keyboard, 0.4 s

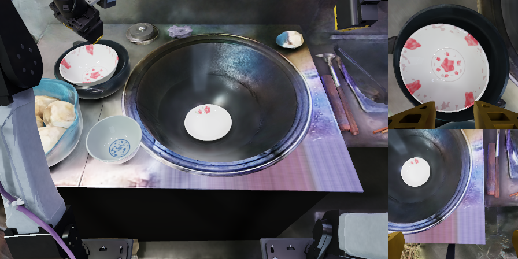R 269 217 337, -1 87 49, 100 1 0, 93. L -265 375 543, -5 96 28, 81 20 -55, 29. Camera 544, -1 82 57, 100 1 0

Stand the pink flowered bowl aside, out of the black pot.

L> w1
